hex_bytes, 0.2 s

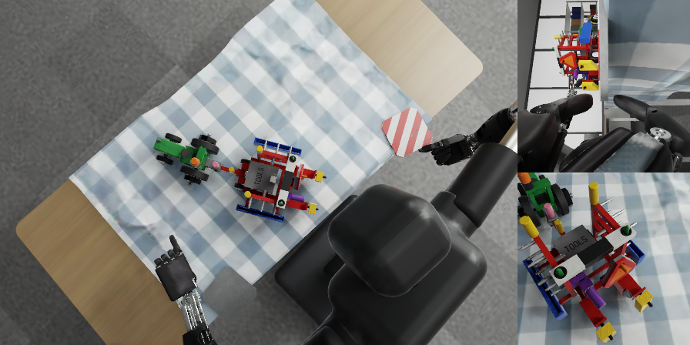R 492 1101 185, -99 0 -12, 0 100 -1, 19, tips 17 28 144, 0 74 138, -2 40 81, -17 39 79, -33 39 78. L -216 961 -83, -24 71 66, -7 -69 72, 41, tips 6 21 147, 21 85 138, 14 40 79, 28 40 75, 44 41 72. Camera 1104, 0 99 10, 100 0 0

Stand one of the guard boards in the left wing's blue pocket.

8247FD816800800800D68800800800800800800800800800800800800800800800800800800800800800831800800800800800800800800800800800800800800800
